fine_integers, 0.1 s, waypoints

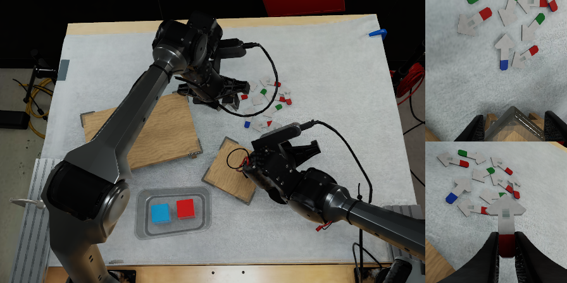R 290 -80 119, 80 -11 -59, 19 -88 43, 12. L 377 32 134, -3 -42 -91, -21 -88 42, 44. Camera 18 48 837, 36 2 -93, -1 -100 -2
28955,-7997,11894,24959,5362,12143,1163,37690,3213,13360,26907,-3020,210,4377

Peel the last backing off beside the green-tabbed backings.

29925,-11197,12057,25659,7305,12356,0,35951,4174,12836,27236,-4699,-73,0
